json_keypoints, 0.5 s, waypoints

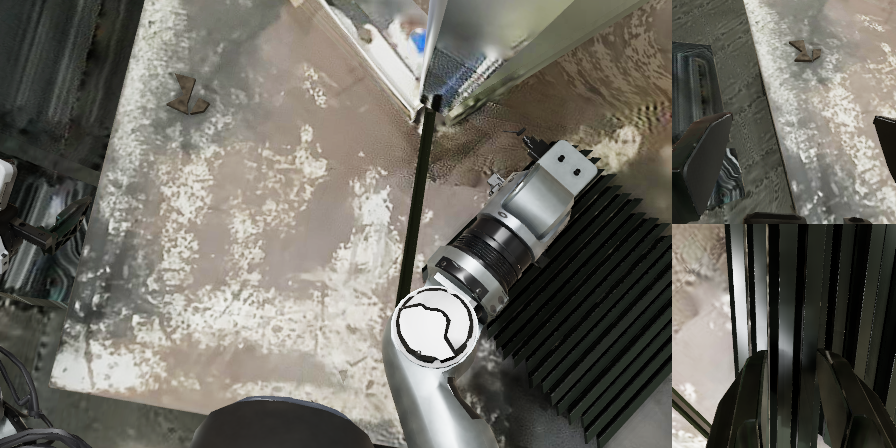R 348 -175 50, 19 -14 -97, -61 -79 0, 24. L 291 297 162, 76 -26 -59, -30 -95 3, 82. Camera 98 -15 934, 25 4 -97, 15 -99 0
{"right": {"points": [325.9, -158.0, 166.9, 361.9, -157.7, 50.3, 334.7, -192.8, 50.3]}, "left": {"points": [199.0, 328.1, 233.3, 275.1, 248.4, 163.8, 306.0, 345.4, 160.9]}}

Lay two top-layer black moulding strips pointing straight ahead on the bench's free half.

{"right": {"points": [265.9, 13.4, 174.1, 296.9, 16.0, 57.8, 292.4, -3.5, 57.9]}, "left": {"points": [199.0, 328.1, 233.4, 275.2, 248.5, 163.8, 306.0, 345.4, 161.0]}}
